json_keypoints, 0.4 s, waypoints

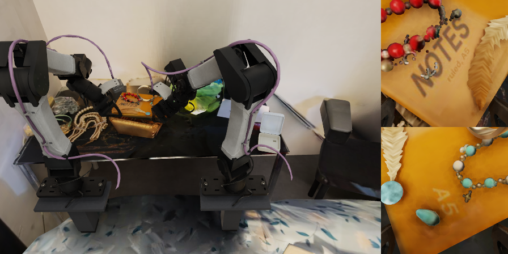R 274 -12 112, 32 53 -78, 83 -56 -5, 81. L 302 164 119, 25 -54 -80, -90 -43 2, 80. Camera -490 -121 713, 75 1 -66, 0 -100 -1
{"right": {"points": [235.7, -76.1, 206.1, 232.1, 16.2, 114.2, 315.8, -40.9, 109.6]}, "left": {"points": [272.2, 229.3, 215.6, 256.6, 142.6, 119.9, 347.1, 186.1, 118.4]}}

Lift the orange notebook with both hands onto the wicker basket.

{"right": {"points": [237.4, -63.4, 220.0, 235.9, 34.1, 134.3, 320.4, -18.1, 131.1]}, "left": {"points": [262.1, 222.1, 216.3, 235.9, 124.9, 134.1, 327.6, 161.9, 121.6]}}
